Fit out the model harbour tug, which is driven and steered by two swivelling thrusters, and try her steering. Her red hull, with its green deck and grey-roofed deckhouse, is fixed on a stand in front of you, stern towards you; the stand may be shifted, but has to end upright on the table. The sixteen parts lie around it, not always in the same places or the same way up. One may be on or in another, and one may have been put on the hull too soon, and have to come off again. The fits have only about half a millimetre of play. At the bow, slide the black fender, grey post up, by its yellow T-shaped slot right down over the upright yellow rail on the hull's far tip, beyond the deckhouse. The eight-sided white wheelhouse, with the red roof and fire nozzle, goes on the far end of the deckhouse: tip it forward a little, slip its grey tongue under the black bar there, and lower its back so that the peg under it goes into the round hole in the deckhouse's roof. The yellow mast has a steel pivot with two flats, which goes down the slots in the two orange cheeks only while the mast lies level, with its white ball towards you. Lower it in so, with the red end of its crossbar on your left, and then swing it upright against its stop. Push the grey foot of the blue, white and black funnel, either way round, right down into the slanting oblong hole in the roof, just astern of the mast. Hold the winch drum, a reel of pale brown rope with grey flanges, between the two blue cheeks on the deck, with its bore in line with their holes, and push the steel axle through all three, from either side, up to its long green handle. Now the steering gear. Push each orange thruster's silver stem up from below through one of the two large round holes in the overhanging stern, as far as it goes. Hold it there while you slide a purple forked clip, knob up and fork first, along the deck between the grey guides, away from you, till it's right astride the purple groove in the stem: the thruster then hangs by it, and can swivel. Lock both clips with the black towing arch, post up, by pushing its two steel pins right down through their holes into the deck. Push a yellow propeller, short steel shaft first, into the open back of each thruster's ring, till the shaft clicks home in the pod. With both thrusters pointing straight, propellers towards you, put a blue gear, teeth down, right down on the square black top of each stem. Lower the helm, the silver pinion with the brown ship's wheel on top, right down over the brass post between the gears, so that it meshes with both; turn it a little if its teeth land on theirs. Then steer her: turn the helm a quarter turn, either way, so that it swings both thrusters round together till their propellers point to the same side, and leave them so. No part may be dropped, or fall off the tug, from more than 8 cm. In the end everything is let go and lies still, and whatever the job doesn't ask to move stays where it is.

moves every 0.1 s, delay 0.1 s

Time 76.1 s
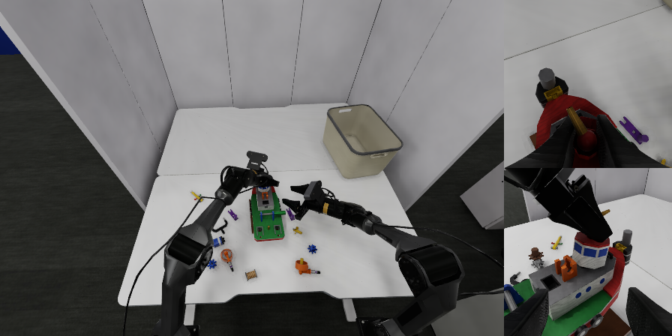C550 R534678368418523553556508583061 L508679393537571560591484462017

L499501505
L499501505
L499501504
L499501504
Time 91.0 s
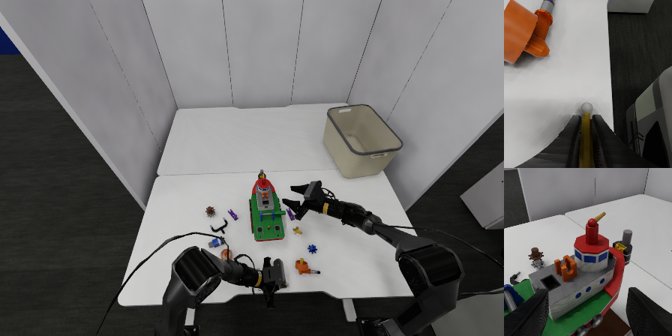C550 R534678368418523553556508583061 L530729307575567503509495401010

L505503501
L504503501
L503503501
L503503501
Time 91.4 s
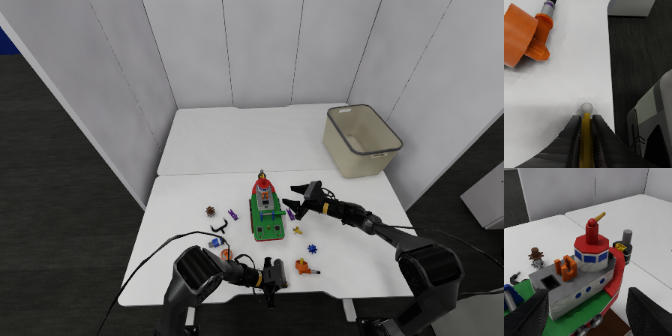C550 R534678368418523553556508583061 L531729307576565504509495401010

L503503501
L502503501
L501503500
L500503500
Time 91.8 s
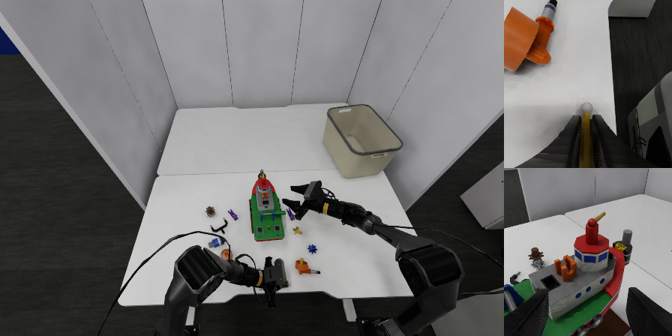C550 R534678368418523553556508583061 L532729308576565504508496400010

L499503500
L499503499
L499503499
R508501495502502498460 L500499500500500500518
R516502489503504496460 L502496501500500499518
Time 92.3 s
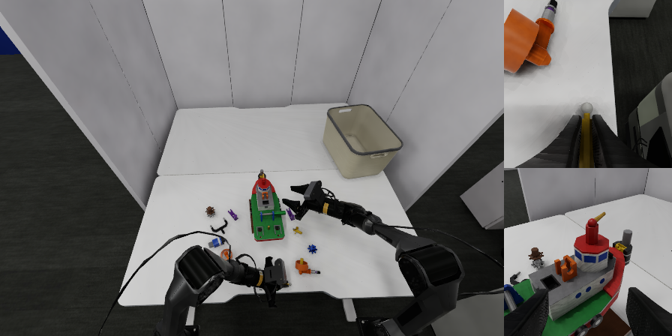C550 R534678368418523553556508583054 L532729308576565504508496400011

R531508476506508490472 L502496500500500499514
R541511468508511486492 L501496501
R536521474509513478500 L499491500
R527528484509513473500 L496487500
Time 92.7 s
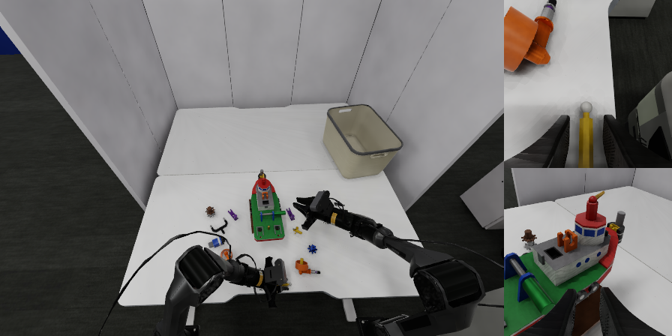C550 R543681360426529560562498578020 L532730307576565503508496400027

R507541488502509466500 L490475500
R491551485495505462500 L484466500
R481557469487497462500 L470460500500497498500
R476559455482490464500 L460457499500494497500
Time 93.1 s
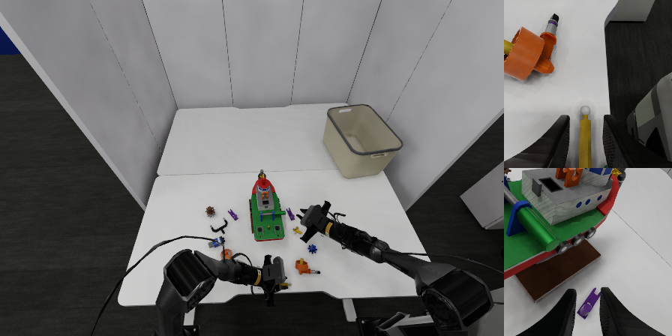C550 R545693354446551567563472572020 L530722307577563503508496400027

R474553442478485470500 L444457493500490495500
R475545435478482474500 L436458486500487493500
R476536429477479479500 L438461486502484491500
R476530424476478483500 L445463490503481489500
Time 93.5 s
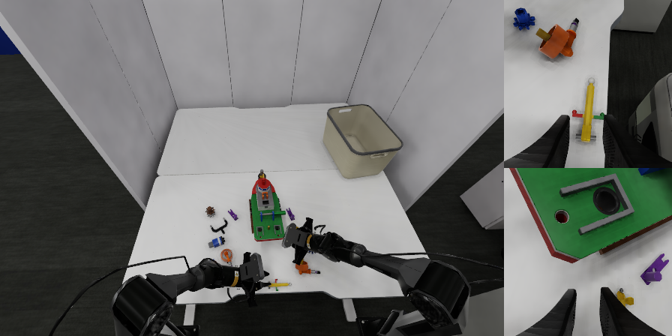C550 R537707340458578547543471585020 L514710307579560512518496402027

R479523424477476487500 L455457511505476487500
R481517424477476489500 L463450530506472485500
R485511439482480493500 L464443540508470484500
R489506453486485495500 L462439542509469483500
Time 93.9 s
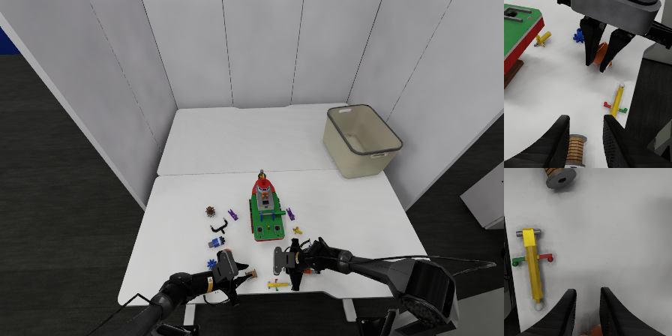C550 R529716314465593512514493599020 L495694312579546541547498412027

R494502474493491498500 L459436537511470484500
R497501488497495499500 L457434532513471484500
R499500496 L464446520511477487500
R499500498 L472458512509483490500
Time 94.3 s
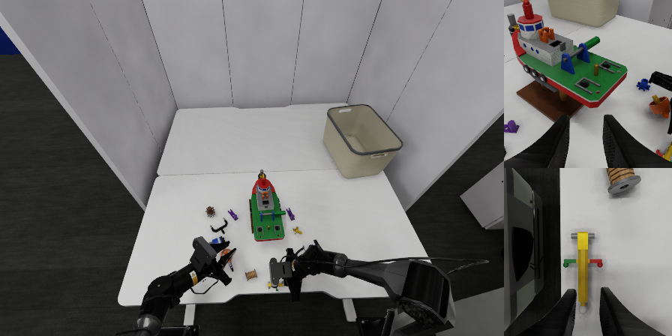C550 R527717306467594501505501600020 L479674324566528570574497432027

R499500498 L485474505505491494500
R499500498 L493484502503496496500
R499500498 L498490500502499498500
L500493499
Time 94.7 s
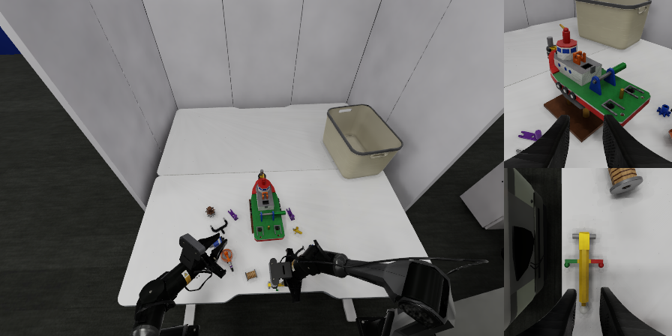C550 R527717306467595500504501600020 L474668326559520578580495441027

L500494499
L500494499
L500495499
L500497499
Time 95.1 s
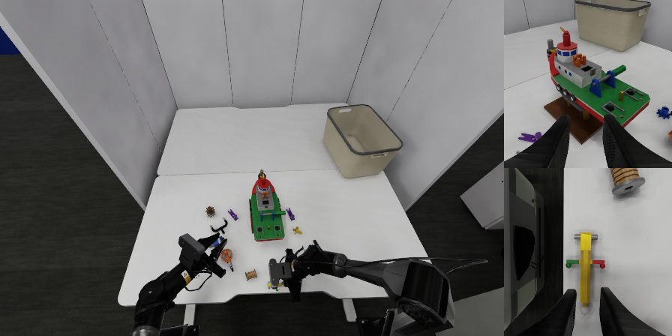C550 R527717306468595500503501600020 L474666326559519578580495441027

hold
hold
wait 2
R500506500
R499512499
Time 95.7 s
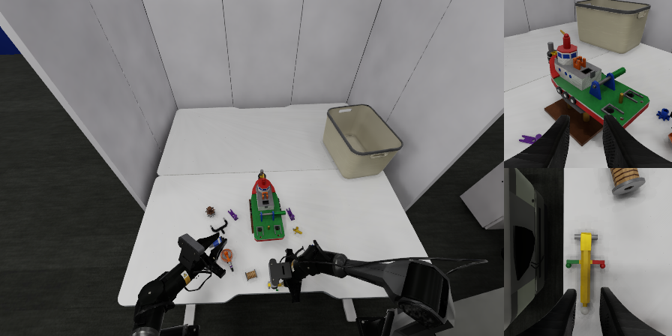C550 R527717306468595500503501600020 L474666326559519578580496441027

R498518499
R498521500
R499520500
R500514500
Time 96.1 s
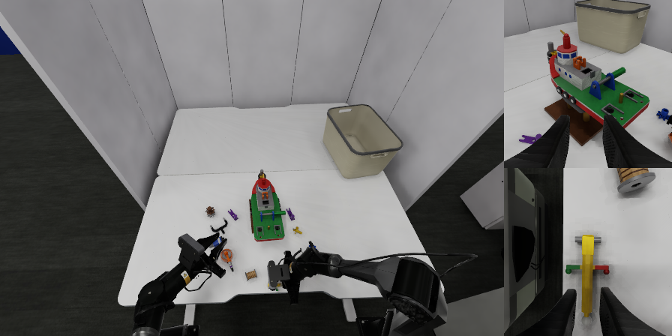C550 R526722305468595499503502600020 L474666326559519578580496441027

R500512500
R500511500
R500511500
R501511500
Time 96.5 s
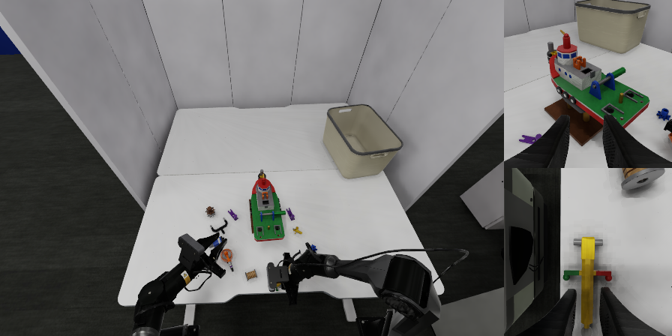C550 R525725305468595499503502600020 L474666326559519578580496441027

R501509500
R501509500
R501509500
R501507500
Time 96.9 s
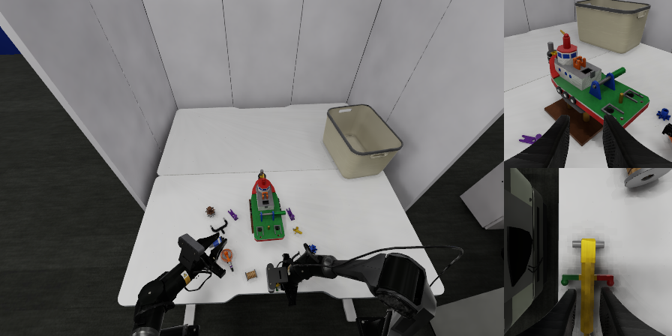C550 R525728305468595499503502600020 L474666326559519578580496441027

R502505500
R502503500
R502502500
R502502500
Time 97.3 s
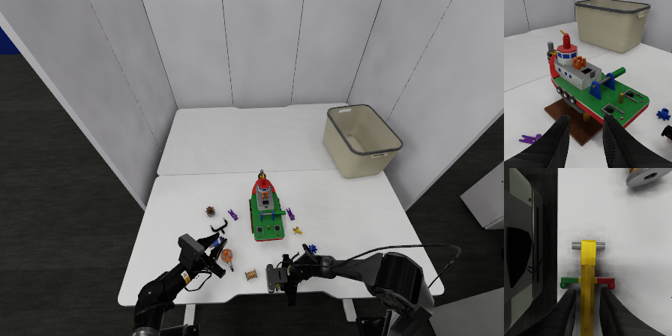C550 R525729305467595499503502600020 L474666326559519578580496441027

R502502500
R502502500
hold
hold
hold
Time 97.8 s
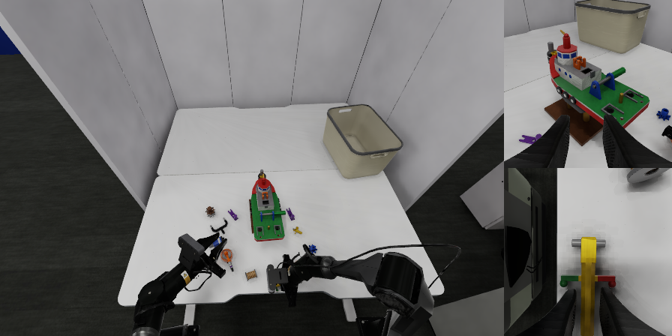C550 R525729305467595500503501600020 L474666326559519578580496441027

hold
R500500500500500499480
R500500500500500499480
R500500500500500499491
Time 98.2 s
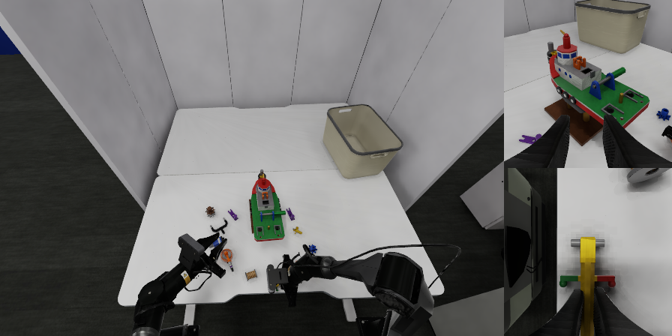C550 R525729305467595500503501600010 L474666326559519578580496441027

R500500500500500499491
R500500500500500499491
hold
hold
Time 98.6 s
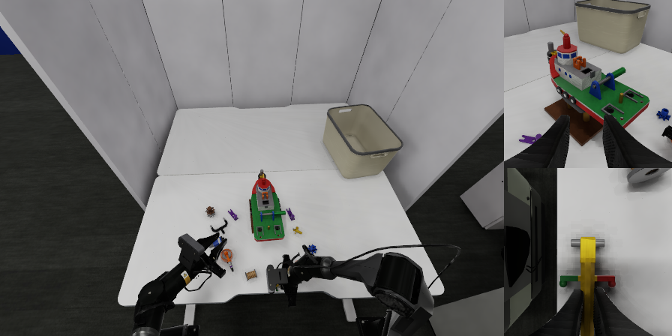C550 R525729305468595500503501600010 L474666326559519578580496441027

hold
hold
R500494500
R500488500
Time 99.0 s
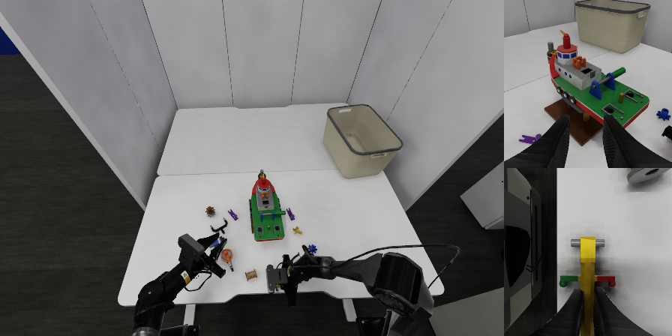C550 R525729305468595500503501600010 L474666326559519578580496441027

R501478500499502501491
R501468499498504503491
R503469497492513506491 L508501501501504502500
R506474494487521508491 L517503501502508505500
